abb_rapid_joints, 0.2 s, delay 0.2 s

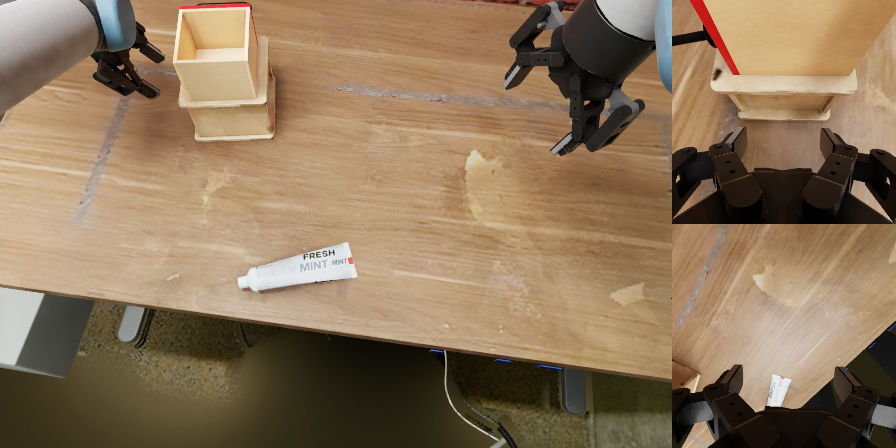R joints -191 -91 99 -98 -81 42, 507 -170 302, 2 16 -99, -80 -59 -11, 85. L joints -168 -54 87 -122 -123 91, 663 391 103, 11 -53 -84, -98 -20 0, 68. Camera 143 -2 745, 41 7 -91, 15 -99 -1
T_ROB_R: MoveAbsJ [-190.8,-90.6,98.7,-97.7,-80.8,42.5], vmax, fine, tool0;
T_ROB_R: g_MoveTo 84.9;
T_ROB_L: MoveAbsJ [-167.6,-54.1,86.9,-122.5,-123.0,90.7], vmax, fine, tool0;
T_ROB_L: g_MoveTo 67.9;

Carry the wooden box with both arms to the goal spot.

T_ROB_R: MoveAbsJ [-178.6,-65.9,80.3,-104.9,-71.7,67.6], vmax, fine, tool0;
T_ROB_L: g_MoveTo 68.2;
